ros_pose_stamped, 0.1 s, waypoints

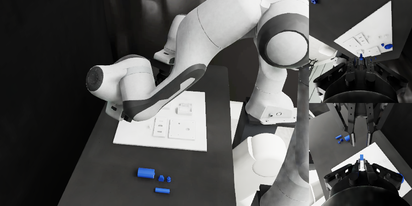R 449 -51 178, 23 39 -89, 86 -50 0, 11. L 481 10 206, -35 -60 -72, 87 -50 -1, 34. Camera 345 798 880, 11 -76 -64, -99 -15 0
right_pose: {position: {x: 0.4490, y: -0.0508, z: 0.1783}, orientation: {x: -0.842, y: -0.485, z: -0.203, w: 0.117}}
right_gripper: {position: 0.0111}
left_pose: {position: {x: 0.4814, y: 0.0097, z: 0.2064}, orientation: {x: 0.804, y: 0.464, z: -0.324, w: 0.183}}
left_gripper: {position: 0.0343}

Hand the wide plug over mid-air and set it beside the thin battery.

right_pose: {position: {x: 0.4495, y: -0.0503, z: 0.1781}, orientation: {x: -0.843, y: -0.484, z: -0.202, w: 0.116}}
right_gripper: {position: 0.0005}
left_pose: {position: {x: 0.4798, y: 0.0012, z: 0.1979}, orientation: {x: 0.805, y: 0.465, z: -0.320, w: 0.183}}
left_gripper: {position: 0.0345}
